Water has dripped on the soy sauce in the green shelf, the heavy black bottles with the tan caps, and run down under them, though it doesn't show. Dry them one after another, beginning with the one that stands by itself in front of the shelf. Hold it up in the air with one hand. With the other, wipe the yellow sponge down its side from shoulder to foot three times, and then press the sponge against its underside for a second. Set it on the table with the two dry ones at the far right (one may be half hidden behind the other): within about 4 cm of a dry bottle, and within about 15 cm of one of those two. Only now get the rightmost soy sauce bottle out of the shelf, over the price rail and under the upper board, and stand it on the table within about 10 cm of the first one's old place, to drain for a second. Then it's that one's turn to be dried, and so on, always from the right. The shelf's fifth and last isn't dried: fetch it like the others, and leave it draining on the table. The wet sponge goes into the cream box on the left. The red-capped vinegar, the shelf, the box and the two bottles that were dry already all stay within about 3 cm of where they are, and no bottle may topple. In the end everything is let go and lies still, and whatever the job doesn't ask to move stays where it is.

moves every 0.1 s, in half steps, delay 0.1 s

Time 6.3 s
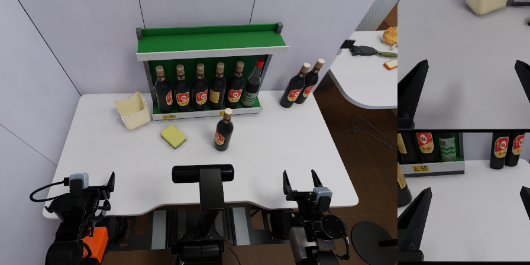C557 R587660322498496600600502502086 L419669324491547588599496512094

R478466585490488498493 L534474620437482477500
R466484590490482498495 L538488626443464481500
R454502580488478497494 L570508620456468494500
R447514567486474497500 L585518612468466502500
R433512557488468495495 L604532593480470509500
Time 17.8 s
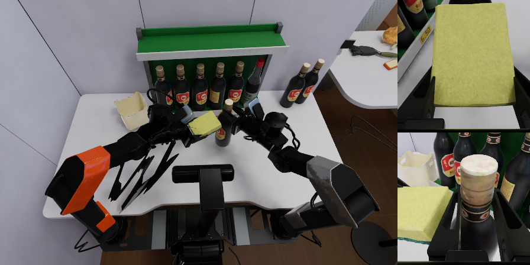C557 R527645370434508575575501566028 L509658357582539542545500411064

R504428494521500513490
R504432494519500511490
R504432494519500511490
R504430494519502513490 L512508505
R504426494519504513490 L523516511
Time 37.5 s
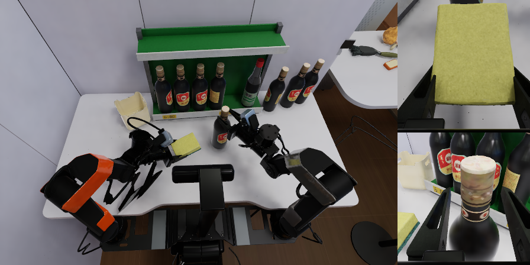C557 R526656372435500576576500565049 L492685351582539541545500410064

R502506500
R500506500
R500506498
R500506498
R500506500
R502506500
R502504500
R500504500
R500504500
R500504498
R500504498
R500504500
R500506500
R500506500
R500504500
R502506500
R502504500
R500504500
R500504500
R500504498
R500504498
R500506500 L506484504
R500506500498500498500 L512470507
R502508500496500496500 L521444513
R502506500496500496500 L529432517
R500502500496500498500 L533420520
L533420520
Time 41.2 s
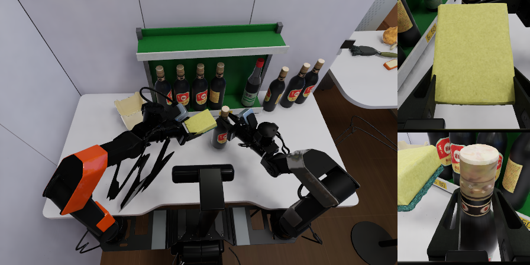C557 R526659372435507576576501565028 L505659359583538541545501411064

R502368494521500511490
R502324492521500513490
R504330490527500515490
R507360488533498518490
R507412488525498513490
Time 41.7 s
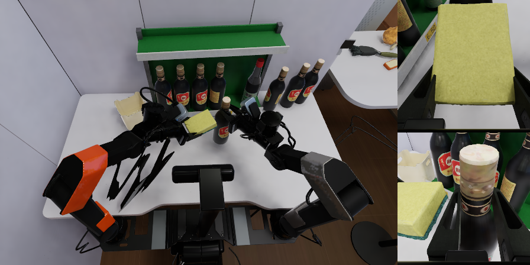C557 R526643372435506576576501565028 L505659359583538541545500410064

R504442494518500509490
R504442494517500511490
R502438494519500511490
R504436494519500511490
R502434494519500511490
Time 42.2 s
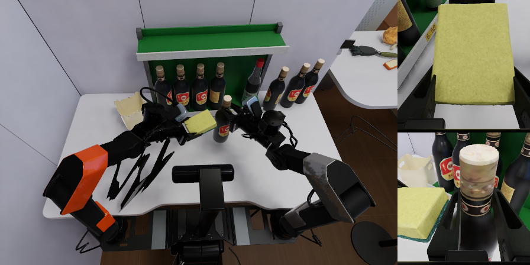C557 R526645372435507575576501565028 L505659359583538541545500411064

R502434494519500511490
R504432494519502511490 L522496507
R504430494519504511490 L541496514502500498490
R502426494519504513490 L534524510
R500420492521504513490 L514554505
R500418490521502513490 L504592502
R501416488521502513490 L504624502
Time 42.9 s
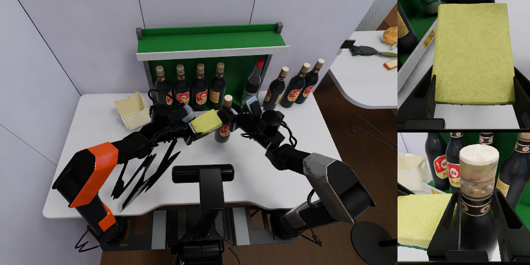C557 R528646373440510579579500561028 L511663362584533543545503411064

R497410486523500515490 L502646500492500506490
R495404486525500517490 L502646498492500506490
R495406486525498517490 L500610496
R495410486523498517490 L498588494
R495410486523500515490 L479520485
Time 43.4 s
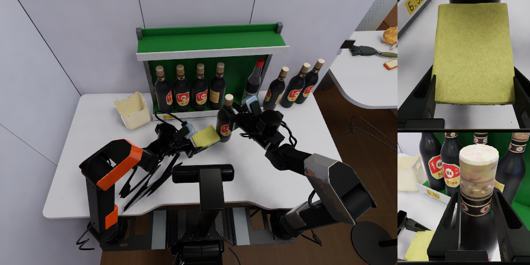C557 R528645373442509581581500559028 L511692362583537542545501411064

R499412488521502515490 L459464476
R499414488521502515490 L465384480
R502418490521504515490 L478336495506498496490
R502420490521504515490 L500318504506500496490
R502420490519502515490 L510320508506500496490
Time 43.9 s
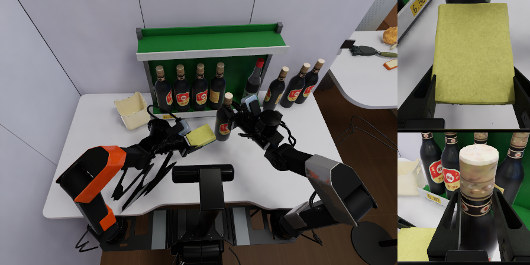C557 R527642373444508582583500556028 L506670358582540541545499411064

R502418490519502513490 L523382513504500496490
R502418490521504513490 L531440518
R504416490521504515490 L523518511
R502418490521502515490 L512560507
R502418490521502515490 L504598502
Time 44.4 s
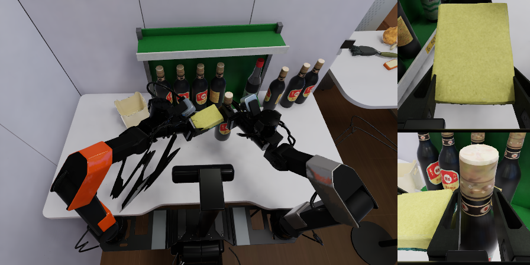C557 R528642373447509584585500553028 L511657361583536542545501411064

R500414490521502515490 L504624500
R497410486523500517490 L502648500494500506490
R495406486523500517490 L502648498494502506490
R495408484521500517490 L500614496
R497408486521500519490 L500588496
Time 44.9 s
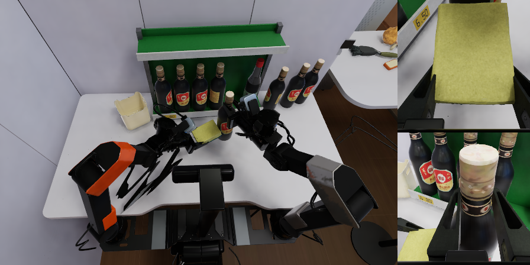C557 R528641374451510587587499549028 L511685362583537542545501411064

R497410486523500519490 L479518485
R499412486521500519490 L457464474
R501414486521500517490 L463384480
R504416490521504515490 L476334495504498496490
R506420490519504515490 L500314504506500494490
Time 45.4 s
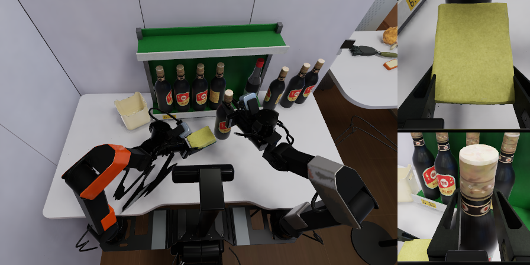C557 R528638373453508588588500547028 L506675358582541540545498411064

R502420490519502515490 L510320508506500494490
R504420490519504515490 L523384515
R504418490519504515490 L533442520
R504420490519504515490 L525518511
R504422490519504515490 L514560507
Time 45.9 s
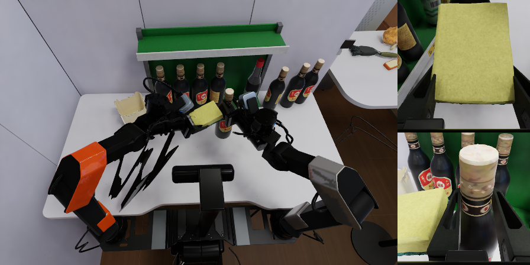C557 R528637373456508589590500544028 L511650361583536542545501411064

R504420490519502517490 L504598500
R501418488519500517490 L504624500
R499410488521500519490 L504650498494500508490
R495400486523500521490 L504662498490500510490
R495406484523500521490 L502628496494502506490
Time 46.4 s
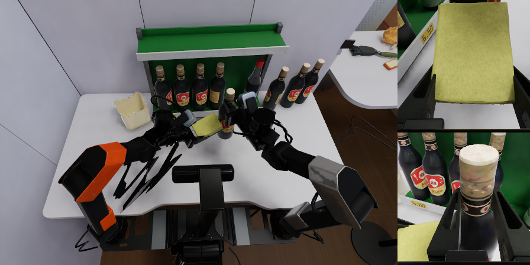C557 R529637374461510592592498540028 L512675362583536543545501411064

R497414484521500519490 L498602494
R497416486519500519490 L490582492493500512490
R499414486519500519490 L483570489489500521490
R501416488519500519490 L527528511489500523490
R506422490517504517490 L574492536491500520490
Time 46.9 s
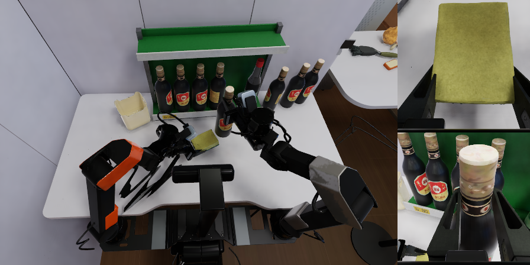C557 R528634373461508592592500539028 L511695362577551539546499411064

R506434492515504513490 L570452533500504506490
R502440492515504513490 L535440518502506498490
R502444494513504513490 L508450508504506494490
R502448494512504511490 L504456508506504492490
R500446494512504511490 L502466508506504494490
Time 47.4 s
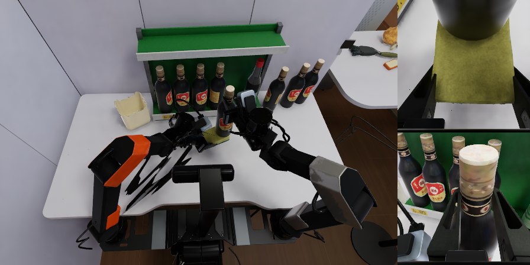C557 R528634373465508593594499535028 L520689365576554536542500409064

R502446496512504511490 L502468508506504494490
R500446496513502513490 L500468508506504494490
R502446494513502513490 L500468508506504494490
R502446494512504511490 L502468506506504492490
R502446494512504511490 L502468506506504492490
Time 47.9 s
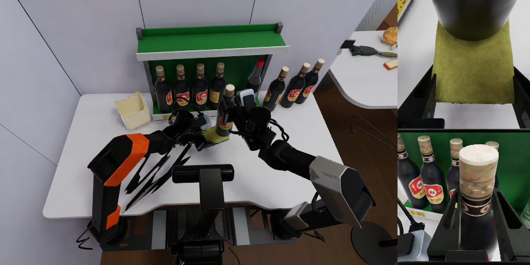C557 R528633373468509594595499532028 L520687366577554533539500408064

R502446496511504513490 L502468508506504494490
R502446496513504513490 L500468508506504494490
R502446494513504513490 L502468508506506494490
R502448494512504511490 L502470506504506494490
R502448496512504511490 L502470506504504492490
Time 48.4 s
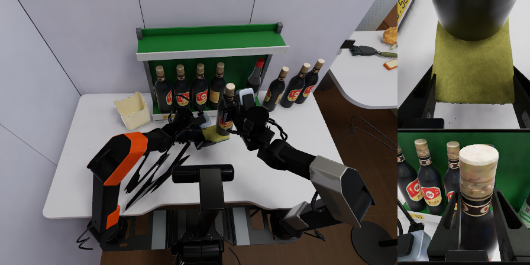C557 R528631373472508596596499528028 L520686366578554530536500407064

R502448496511504513490 L502470506506504492490
R506436494513504515490 L494498504504504498490
R508422490517504517490 L488526499500506500490
R516420493517502517490 L490524500
R522424497517500517490 L492514502
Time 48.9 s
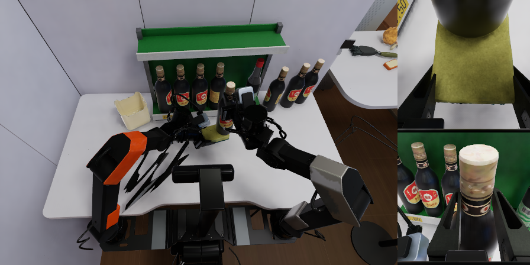C557 R528629373474508596597499526028 L519687366580553528533500406064

R538426500517500517490 L498502502
R556426507517502517490 L498498502
R572428509517504515490 L498496502
R582432512517504515490 L498496502
R593434515517504513490
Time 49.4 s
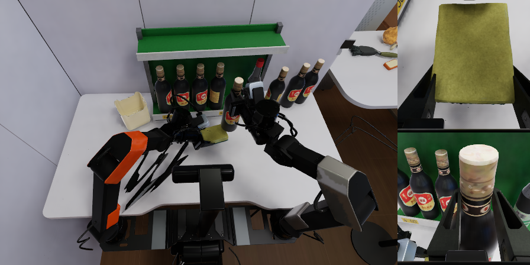C557 R537628377472508596596501528028 L519688366580553528533500406064

R599432517517504513490
R572430507519506513490
R538430496521506511490
R511432487522500509490
R501432486522498509490
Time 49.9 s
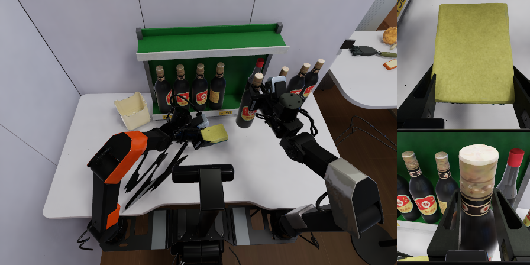C557 R550628381475510596597503525028 L519688366580553528533500406064

R503432486521500511490
R505432486521500511490
R505430488521500511490
R505430488522500509490
R505430488522500509490
R534438498522506509490 L476500493
R566446509522512509490 L453500484
R605458523522522507490 L423494468502494496490
R627466530522528505490 L410490456504490490490
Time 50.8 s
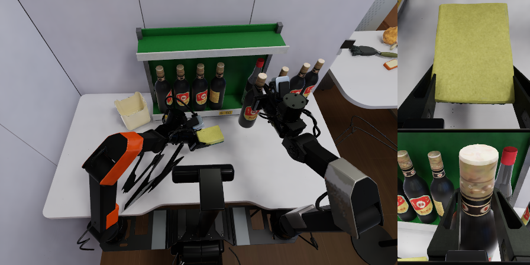C557 R559630384480509597598504520028 L511688364580552529533500406064

R636470535524530503490 L407488443507486484490
R634474537522530501490 L411488440507484480490
R634476537522530499490 L429492446507486484490
R632476536522530499490 L446494459505488488490
R630476538522528497490 L473498479502494494490
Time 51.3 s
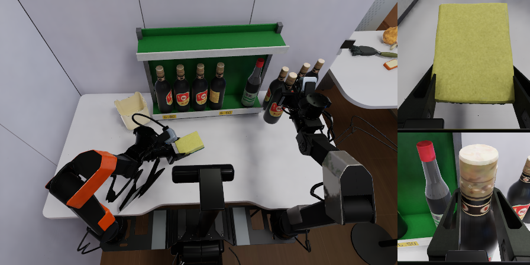C557 R590638393503507600600503497028 L493684351583538540544501410064

R630478540520528495490 L490500494
R630478540520528495490
R630478540520528495490
R628474546520526493490
R626470552522526491490
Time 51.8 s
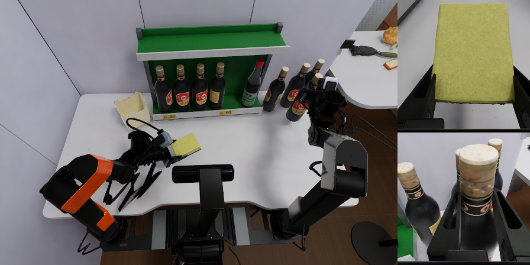C557 R620647403525507597597502475028 L491684350583538541544501410064

R603468559522520491490
R581468562520514491490
R546474548520506491490
R522476533520502491490
R507484516514500495490
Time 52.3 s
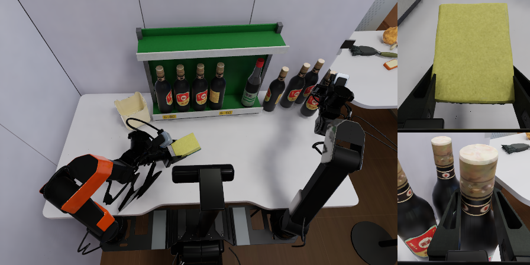C557 R637656415535507593593501465028 L491684350583538541544501410064

R502488508510500496490
R500490502506500496490
R500512502500500500490
R500510502500500500527
R500506502500500500527
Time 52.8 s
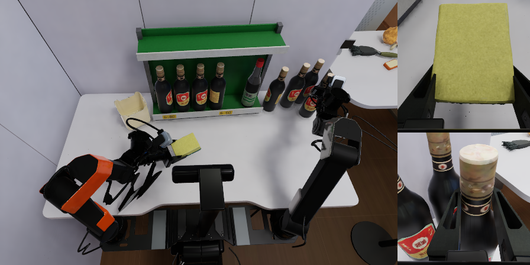C557 R638658416536506593593501464031 L491684350583538541544501410064

R498502500500500500522
R498504500
hold
R500504500
R500504500
R500504500
R498504500
R500504500
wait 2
R487502473
R477502447
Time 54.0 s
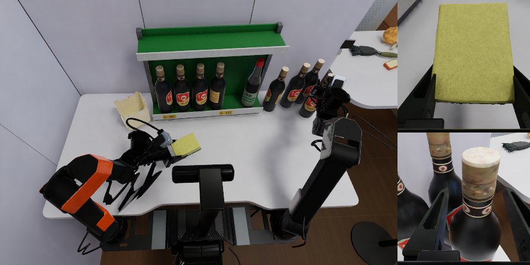C557 R638659415536506593593501464053 L491684350583538541545501410064

R445494443500494500500
R420476452502488498500
R387470466504482498506
R371468472504478498506
R359472481504476500500
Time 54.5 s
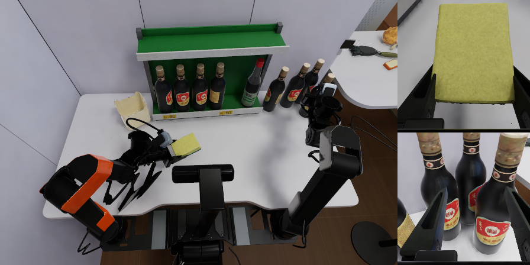C557 R618657406526506596597500474058 L491684350583538541545501410064

R361476485504476500500
R358482489504476500500
R360486491502476500500
R358488493502476500500
R358488493502476500500
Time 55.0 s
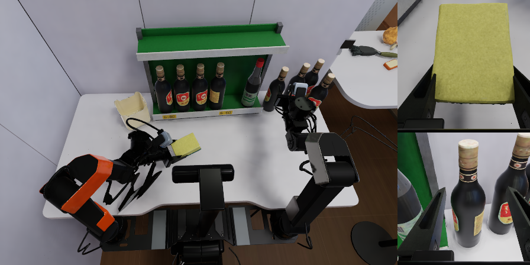C557 R586653404509504600600501491059 L491684350583538541545501410064

R356486495502476500500
R358484495502476500500
R356486497502476500500
R358488497502476500500
R358494497502476498500
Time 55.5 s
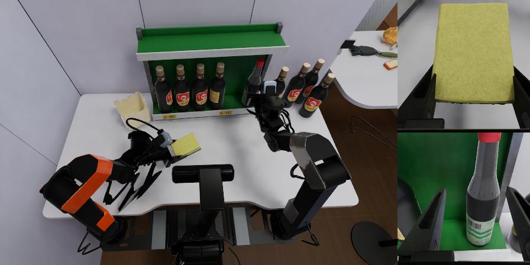C557 R553648403490501600600501510059 L491684350583538541545501410064

R358496497502476498500
R384498498500480500500
R410502498500486500500
R452504500500494498500
R480504501
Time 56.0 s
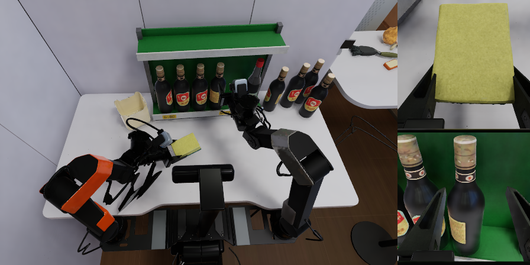C557 R529646402477499597597501523059 L491684350583538541545501410064

R496504502
hold
hold
R490504536
R481506569
R478512585498500500486
